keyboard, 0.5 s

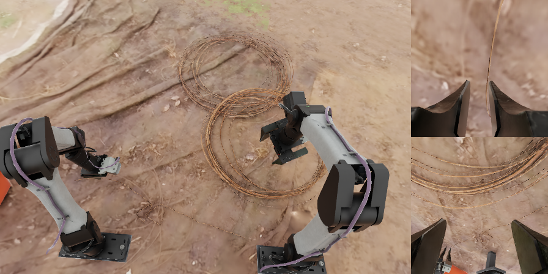R 247 720 423, -1 98 21, 39 19 -90, 87. L -404 900 402, 32 95 0, -9 3 -100, 25. Camera 1157, 2 84 55, 100 -3 0

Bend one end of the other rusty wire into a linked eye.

L> r87 w2 z26
